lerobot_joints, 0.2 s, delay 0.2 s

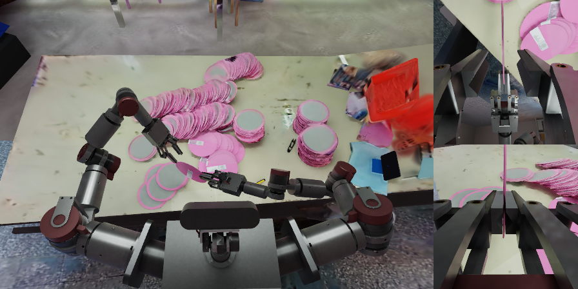R joints 149 -72 -151 -107 29 53 37, 336 69 186, 43 81 -40, 88 -47 0, 2. L joints 8 73 -46 -65 -89 107 -125, 399 185 260, -22 -41 -89, 88 -47 0, 33. Camera -160 1 1267, 52 1 -85, -2 -100 -2
{"right_j1.pos": 148.9, "right_j2.pos": -72.5, "right_j3.pos": -151.0, "right_j4.pos": -106.5, "right_j5.pos": 29.1, "right_j6.pos": 52.5, "right_j7.pos": 36.6, "right_grip.pos": 2, "left_j1.pos": 7.6, "left_j2.pos": 72.8, "left_j3.pos": -46.2, "left_j4.pos": -64.7, "left_j5.pos": -89.3, "left_j6.pos": 107.2, "left_j7.pos": -125.1, "left_grip.pos": 40}

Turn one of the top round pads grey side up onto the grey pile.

{"right_j1.pos": 148.4, "right_j2.pos": -72.2, "right_j3.pos": -151.2, "right_j4.pos": -106.4, "right_j5.pos": 28.8, "right_j6.pos": 51.7, "right_j7.pos": 36.7, "right_grip.pos": 0, "left_j1.pos": 9.4, "left_j2.pos": 73.2, "left_j3.pos": -45.8, "left_j4.pos": -66.5, "left_j5.pos": -88.6, "left_j6.pos": 105.8, "left_j7.pos": -125.9, "left_grip.pos": 33}
